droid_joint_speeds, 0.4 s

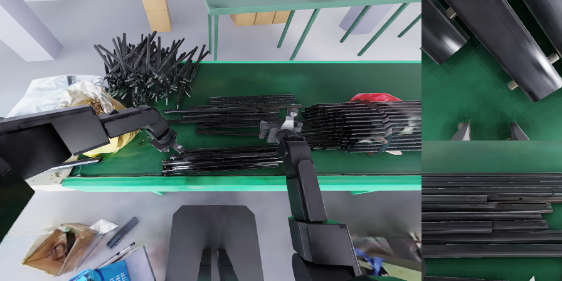R joints 3 6 -1 -104 -4 0 33, 560 -237 146, 92 -1 -38, 0 -100 3, 99. L joints 53 -35 -83 76 -4 -67 -21, 511 222 14, 1 -1 -100, -82 58 -1, 27. Torso joints 20. Base. Camera 220 25 586, 50 0 -87, 0 -100 0

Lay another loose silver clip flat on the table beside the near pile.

[-0.01, 0.10, 0.04, 0.00, 0.00, 0.16, 0.21, 0.44, 0.00, 0.00, 0.00, -0.01, 0.00, 0.00, 0.00, 0.57, 0.000, 0.000, 0.000, 0.000]
